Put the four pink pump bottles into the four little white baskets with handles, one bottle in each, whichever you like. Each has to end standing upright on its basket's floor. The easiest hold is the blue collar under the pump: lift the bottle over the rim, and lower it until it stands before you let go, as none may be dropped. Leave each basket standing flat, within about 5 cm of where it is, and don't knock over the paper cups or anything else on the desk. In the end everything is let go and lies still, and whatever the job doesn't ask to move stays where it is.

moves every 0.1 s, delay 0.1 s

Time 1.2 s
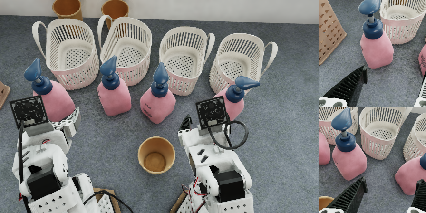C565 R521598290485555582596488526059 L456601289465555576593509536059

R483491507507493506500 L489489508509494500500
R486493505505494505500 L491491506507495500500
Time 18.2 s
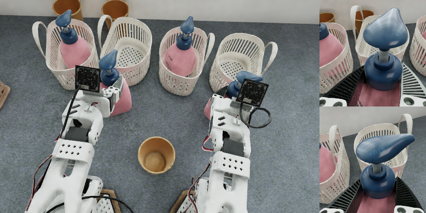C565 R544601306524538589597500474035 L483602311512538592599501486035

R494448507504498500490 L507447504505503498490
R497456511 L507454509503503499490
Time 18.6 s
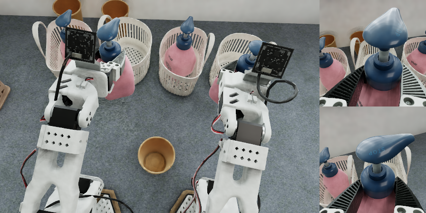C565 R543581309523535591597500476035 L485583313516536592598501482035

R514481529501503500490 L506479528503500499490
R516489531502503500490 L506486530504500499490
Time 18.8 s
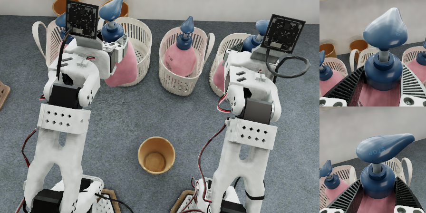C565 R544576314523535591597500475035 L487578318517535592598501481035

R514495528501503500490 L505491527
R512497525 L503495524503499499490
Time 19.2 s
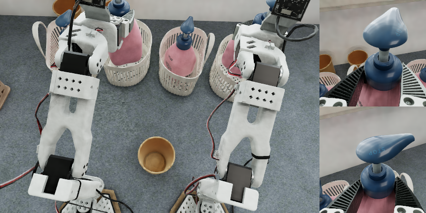C565 R550576325526536590596500472035 L489576329517534592598501481035

R507501515 L500497515504499499490
R505498510 L499496511504499499490
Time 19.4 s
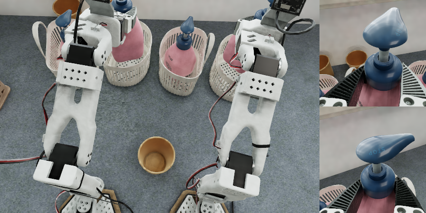C565 R551577328527536590596500471035 L489578331517535592598501481035

R503500508502500499490 L499496510504499499490
R503501507 L498498509504499500490
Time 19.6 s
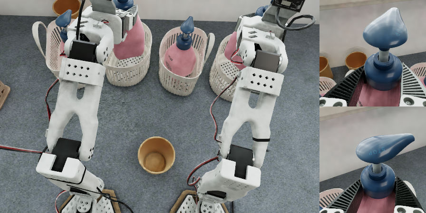C565 R552577331527535590596500471035 L490578334517534592598501481035

R503501506 L498498508504499499490
R503500506 L498499508503499499490
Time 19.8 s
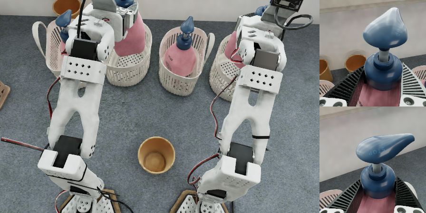C565 R553578332527535590596500471035 L490578335517533593598501481035

R503499506503500499490 L498500508503499499490
R503499506503500499490 L498498508504499499490
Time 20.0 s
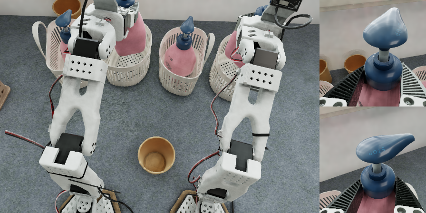C565 R553579333528535589596500471035 L490579336517533593598501481035

R502499504 L498498505
R501498502 L497496503503499499490
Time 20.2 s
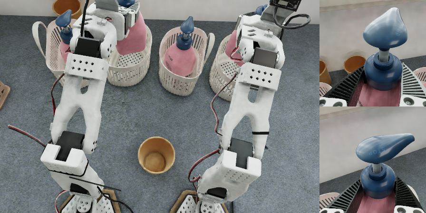C565 R554580334528534590596500470035 L490580337517532593598501481035

R500496501 L497496502
R500496501 L497497502
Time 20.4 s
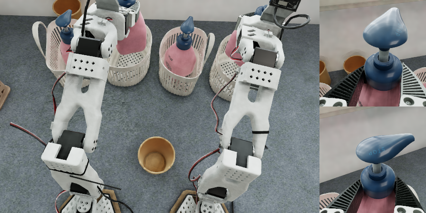C565 R554580334528534590596500470035 L490580338517532593598501481035

R500496501 L497497502
R500496501 L497497502
R500496500 L497497502
R500495501 L497497502
R500496501 L497497503
R500496500 L497498503
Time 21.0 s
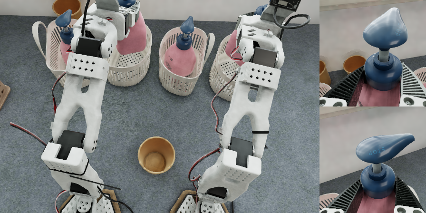C565 R554580334528534590596500470035 L490580338517532593598501481035

R500496500 L497496502
R500497500 L497497502
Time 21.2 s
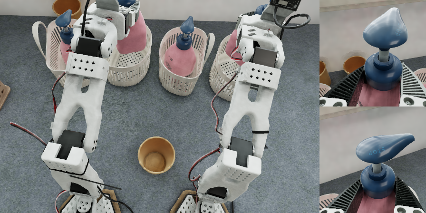C565 R554580335528534590596500470035 L490580338517532593598501481035

R500497500 L497497502
R500497500 L497497502
R500497500 L497497502
R500496500 L497497502
R500496500 L497497502
R500496500 L497497502
R500499507503499499490 L495502509502498499490
R501503513503499499490 L492507516502497500490
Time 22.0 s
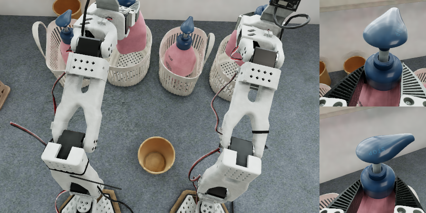C565 R554580335528534590596500470035 L490580338517532593598501481035

R504516512501500499490 L493519514501497501490
R506527508 L495527510
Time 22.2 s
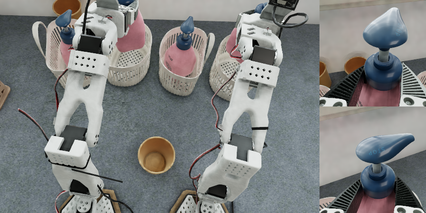C565 R555581337528532591596499471035 L489583341516531594599501483035

R505523504 L496524505
R504524501499501500490 L496521501
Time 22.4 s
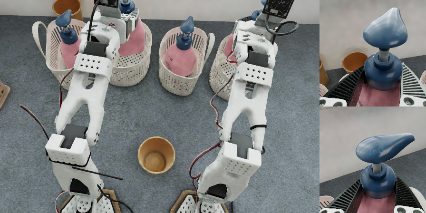C565 R556588339528533590596499471035 L489590343515533593599502483035

R503528502 L495525499501499500490
R502522501 L496521498
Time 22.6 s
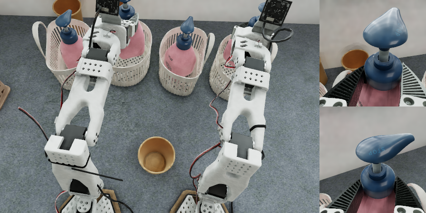C565 R557593339528533590595499470035 L489595343515532594599502484035

R501522500499500501490 L495518497500499500490
R500528500499500501490 L495522496501498499490
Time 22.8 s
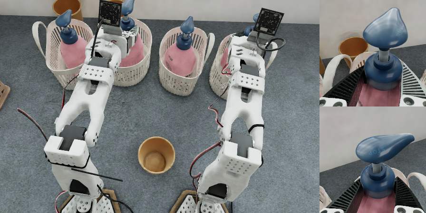C565 R557598339528534590595499470035 L489600343515534593599502484035

R499522500 L496519496
R497516501 L496513497
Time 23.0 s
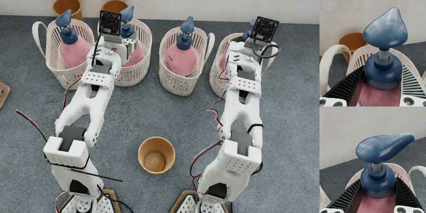C565 R557604339528536589595499470035 L489605341514535592599502484035

R495514502502499501490 L495515497501498499490
R495516501 L495517497
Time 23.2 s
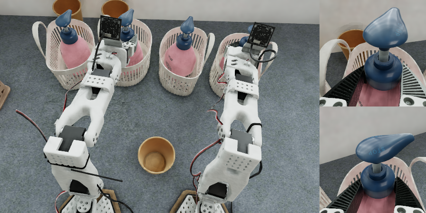C565 R557606339528536589595499470035 L488606341514534593599502484035

R495511500499499501490 L495511498499498500490
R496505501500499501525 L496504500500499500524
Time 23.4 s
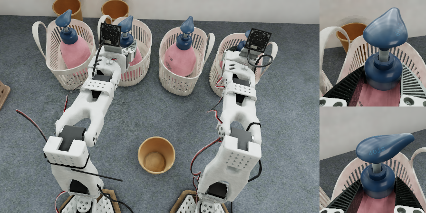C565 R557609339528536589595499470035 L488610340514534593599502485035

R496502501500499501525 L496501501500499500524
R497501501500499501519 L497501501500499500518
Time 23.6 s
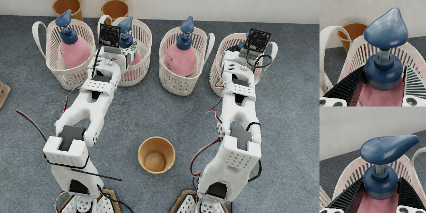C565 R557609339528535589596499471046 L488610340514534593599502485047

R497502501500499501505 L498501501
R497502501 L498501501
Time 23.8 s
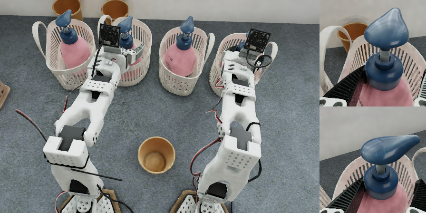C565 R557609339528535589596499471058 L488610340514534593599502485058

R497501501 L497501500
R497501501 L497501500
R490496495498498502500 L494495494497497497500
R482490489496497504500 L491491486494496496500
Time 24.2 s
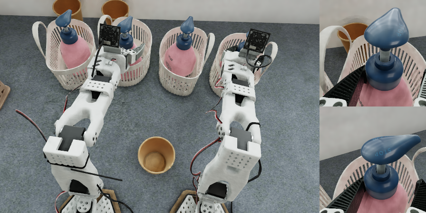C565 R556609338527536589596499471058 L487610340513535593599501485058

R478476479497497504500 L490479475495496496500
R478468471498497503500 L491469469496497497500
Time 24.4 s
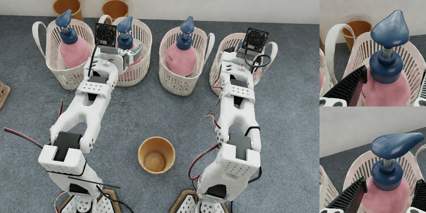C565 R554608336526539589596500472058 L486608338513537592599499487058

R491461470502500500500 L496462470500500500500
R503458473505504498500 L501459473504503502500
